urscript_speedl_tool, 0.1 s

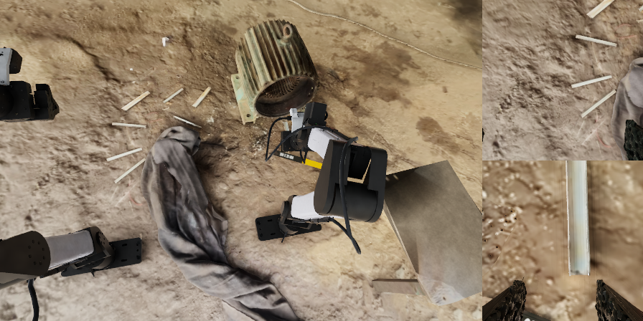R 244 748 431, -6 90 44, 100 3 8, 50. L -391 458 310, -9 89 45, 99 1 17, 94. Camera 778, 9 90 42, 100 -10 0

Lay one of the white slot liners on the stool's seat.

speedl(in_tool([-0.024, 0.004, 0.059, 0.04, -0.14, 0.01]), a=5) # right
rq_move(118) # right
speedl(in_tool([0.000, 0.000, 0.000, 0.00, 0.00, 0.00]), a=5) # left
rq_move(0) # left
